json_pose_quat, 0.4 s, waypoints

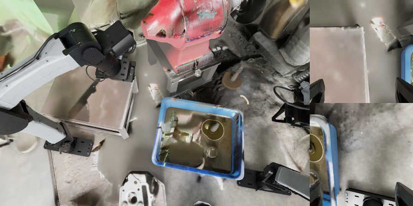R 195 -395 187, 6 27 -96, 5 -96 -27, 78. L 238 191 251, 31 -11 -94, -2 -99 11, 77. Camera -88 15 806, 40 7 -91, 18 -98 0
{"right": {"position": [0.195, -0.395, 0.187], "rotation": [0.136, -0.990, -0.020, -0.034], "gripper": 0.078}, "left": {"position": [0.238, 0.191, 0.251], "rotation": [0.056, 0.986, -0.004, 0.157], "gripper": 0.077}}

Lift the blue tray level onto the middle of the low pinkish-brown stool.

{"right": {"position": [0.155, -0.377, 0.153], "rotation": [0.276, -0.961, -0.009, -0.028], "gripper": 0.069}, "left": {"position": [0.163, 0.102, 0.208], "rotation": [0.058, 0.984, 0.018, 0.165], "gripper": 0.070}}
